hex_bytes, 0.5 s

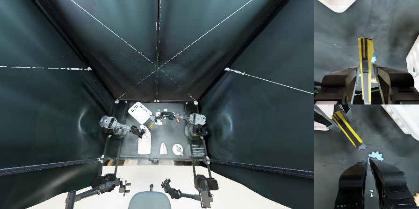R 2 1099 323, -43 90 -7, -16 1 99, 1. L -68 1152 260, 41 82 40, -70 0 71, 20. Camera 1259, 1 89 45, 100 -2 0

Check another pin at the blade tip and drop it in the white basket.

89B7E4858800800800FFF800800800800800800FFF
